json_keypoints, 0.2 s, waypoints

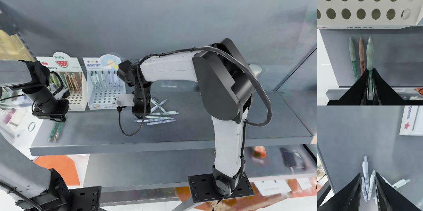R 293 7 49, 6 8 -99, 100 0 6, 29. L 292 320 46, 6 2 -100, -3 -100 -2, 9. Camera -84 -1 565, 62 -11 -77, -11 -99 5
{"right": {"points": [285.2, -3.0, 168.4, 268.1, 7.2, 47.5, 317.0, 7.1, 50.5]}, "left": {"points": [284.6, 317.7, 165.6, 291.9, 305.4, 45.6, 292.8, 334.7, 46.2]}}

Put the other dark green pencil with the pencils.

{"right": {"points": [287.4, 1.8, 132.4, 263.0, 5.3, 12.4, 313.0, 5.3, 12.6]}, "left": {"points": [291.5, 319.5, 140.4, 291.2, 309.9, 20.4, 292.0, 329.9, 20.4]}}
